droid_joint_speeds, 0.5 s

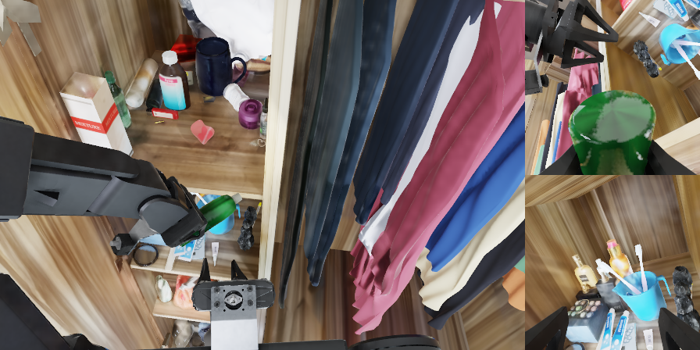R joints -4 2 73 -115 -4 -69 7, 312 40 232, 99 11 4, 11 -92 -38, 63. L joints -17 -166 28 131 -42 6 20, 289 77 420, 26 -29 -92, 86 51 8, 36. Camera -85 -9 977, 66 -6 -75, -5 -100 3

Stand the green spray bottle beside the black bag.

[0.05, 0.25, -0.18, -0.42, -0.82, 0.54, -0.49, 0.36, 0.00, 0.00, 0.00, 0.00, 0.00, 0.00, 0.00, 1.00]
